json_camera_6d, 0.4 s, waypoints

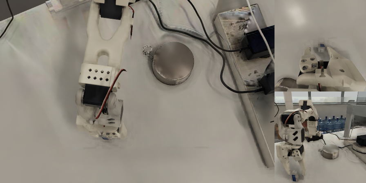R -52 75 629, -2 42 91, -100 -7 1, 37. Camera 663, 0 -26 -97
{"arm": {"position": [-0.052, 0.075, 0.629], "rotation": [-0.066, 0.906, -0.418, -0.998, -0.069, 0.008], "gripper": 0.037}}

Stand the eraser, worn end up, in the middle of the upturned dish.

{"arm": {"position": [-0.047, 0.077, 0.637], "rotation": [-0.066, 0.910, -0.409, -0.998, -0.069, 0.008], "gripper": 0.000}}
